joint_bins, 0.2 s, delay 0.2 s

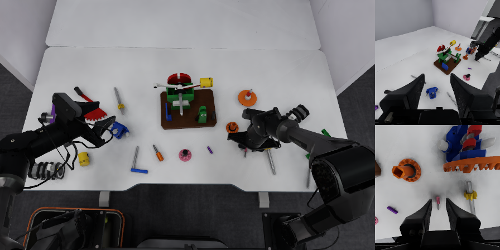R joints 20 103 -48 -3 39 31, 264 -219 25, 0 0 -100, -18 -98 0, 32. L joints 22 65 -33 -74 53 105, 288 227 238, 66 -58 -48, -66 -75 -1, 59. Camera -1 3 849, 39 -1 -92, 1 -100 2

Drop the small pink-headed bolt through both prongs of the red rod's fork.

128 129 128 128 127 128 82 128 128 128 128 128 128 152
